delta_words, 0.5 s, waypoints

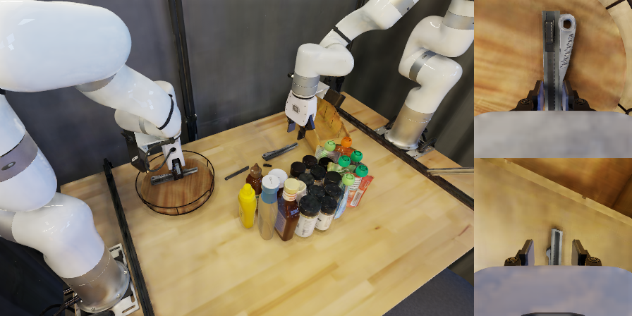R 210 625 774, 0 100 0, 56 0 -83, 43. L -192 645 597, 0 100 0, -39 0 92, 22. Camera 690, 0 70 72, 100 0 0

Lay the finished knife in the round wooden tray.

R cw 1 open 1 L right 0 tipaway 0 open 15
